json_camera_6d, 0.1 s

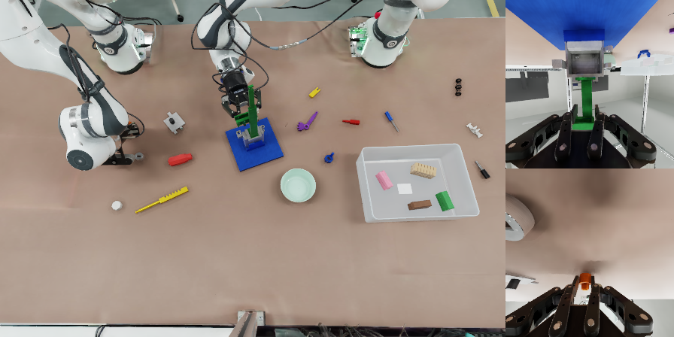R -474 -165 1147, 1 -41 91, -100 4 3, 26. L -7 -159 972, 35 87 -34, 94 -34 8, 38. Camera 1022, -4 -35 -94
{"right": {"position": [-0.474, -0.165, 1.147], "rotation": [0.047, 0.911, 0.409, -0.999, 0.039, 0.028], "gripper": 0.026}, "left": {"position": [-0.007, -0.159, 0.972], "rotation": [0.042, 0.345, 0.938, 0.936, -0.341, 0.083], "gripper": 0.038}}

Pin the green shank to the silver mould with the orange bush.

{"right": {"position": [-0.456, -0.153, 1.099], "rotation": [0.169, 0.937, 0.306, -0.986, 0.162, 0.047], "gripper": 0.000}, "left": {"position": [-0.007, -0.159, 0.972], "rotation": [0.042, 0.345, 0.938, 0.936, -0.341, 0.083], "gripper": 0.038}}
